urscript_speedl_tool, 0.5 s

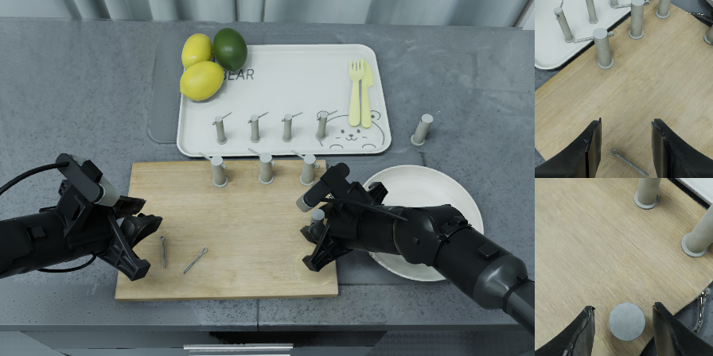R 70 648 306, -47 78 42, 66 -1 76, 37. L -162 563 278, 53 67 52, 70 0 -72, 29. Camera 705, 0 86 51, 100 1 0

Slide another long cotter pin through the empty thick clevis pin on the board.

speedl(in_tool([-0.011, 0.021, -0.140, -0.01, 0.02, 0.01]), a=5) # right
rq_move(157) # right
speedl(in_tool([-0.022, 0.049, 0.056, -0.17, -0.61, -0.12]), a=5) # left
rq_move(203) # left
